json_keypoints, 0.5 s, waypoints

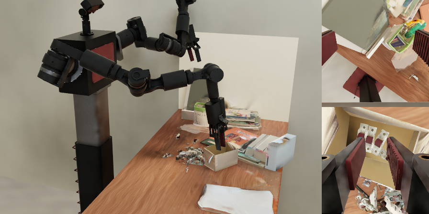R 654 -109 103, 16 7 -98, -38 -92 -13, 26. L 376 463 342, 29 2 -96, 63 -76 17, 86. Camera 938 -1676 860, -32 88 -34, 94 34 0
{"right": {"points": [634.7, -117.9, 221.5, 663.1, -88.0, 106.4, 645.6, -130.5, 100.4]}, "left": {"points": [341.9, 460.3, 457.3, 409.9, 423.3, 351.4, 343.0, 503.0, 333.3]}}

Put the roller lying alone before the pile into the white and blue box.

{"right": {"points": [632.0, -115.4, 263.2, 653.7, -82.3, 147.3, 650.1, -130.2, 143.1]}}
